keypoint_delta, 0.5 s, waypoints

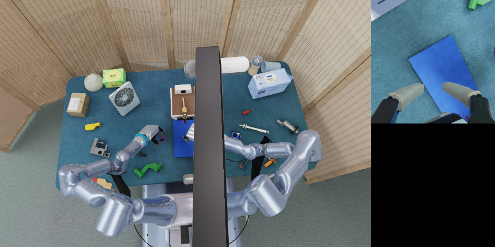R 26 1098 340, -19 98 -9, -89 -13 43, 23, tips 3 75 131, 5 123 138, -7 87 84, -25 86 81, -44 91 80. L -133 1198 385, 52 81 -26, 18 20 96, 9, tips -1 76 133, 1 111 140, 11 83 87, 29 84 82, 48 90 80. Camera 1253, 0 93 37, 100 1 0

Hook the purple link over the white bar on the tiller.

R418530486525499495507502485t500500500i500499500 L516518470547452479550454497t500500500i500500500m500500500
